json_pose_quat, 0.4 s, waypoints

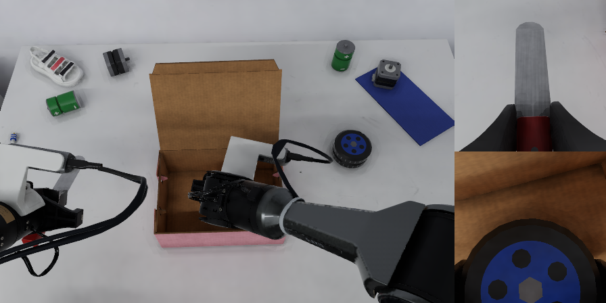R 295 -3 35, 42 -8 -91, -24 -97 -2, 70. L 233 268 167, 60 -5 -80, -14 -99 -4, 20. Camera 5 1 706, 49 2 -87, 1 -100 -2
{"right": {"position": [0.295, -0.003, 0.035], "rotation": [0.017, 0.969, -0.119, 0.217], "gripper": 0.070}, "left": {"position": [0.233, 0.268, 0.167], "rotation": [0.003, 0.945, -0.072, 0.320], "gripper": 0.020}}

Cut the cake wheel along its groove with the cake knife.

{"right": {"position": [0.312, -0.004, 0.033], "rotation": [0.020, 0.963, -0.081, 0.256], "gripper": 0.029}, "left": {"rotation": [0.004, 0.945, -0.071, 0.320], "gripper": 0.000}}
